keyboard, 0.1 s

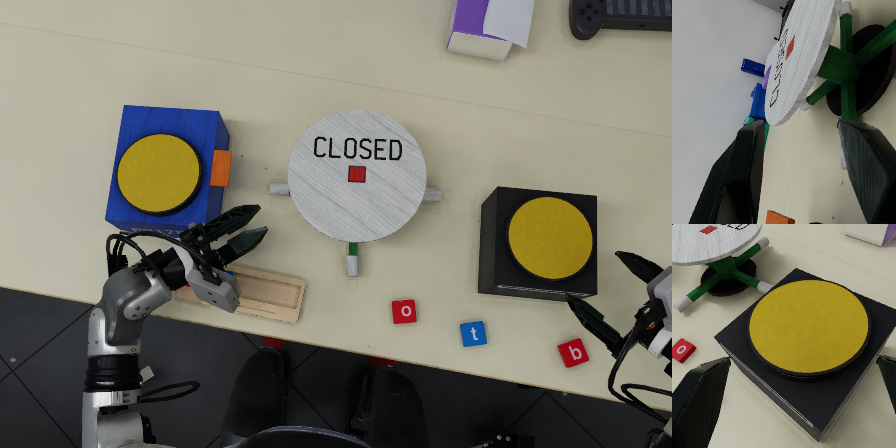R 314 705 105, -56 45 69, 81 11 58, 84. L -103 739 184, 83 12 54, 11 92 -37, 41. Camera 846, 0 97 24, 100 0 0

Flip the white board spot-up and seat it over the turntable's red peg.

L> d5 f2 i3 e1 j1 x9
